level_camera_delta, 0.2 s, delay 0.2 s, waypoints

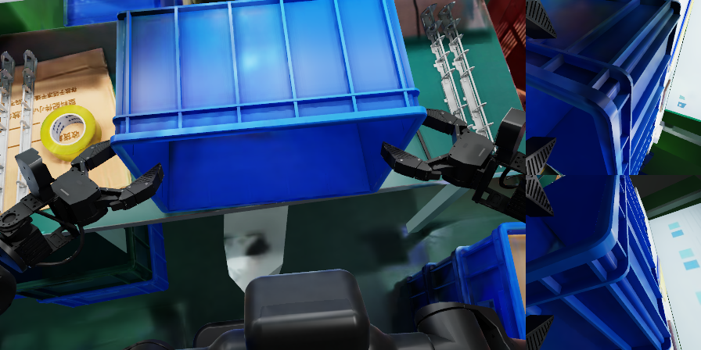R 217 776 384, -77 28 57, 63 28 72, 108. L -220 775 339, 64 31 70, 77 -31 -57, 108. Camera 1091, -2 94 35, 100 2 0

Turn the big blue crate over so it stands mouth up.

R492510496500501500500 L509510498500501499501
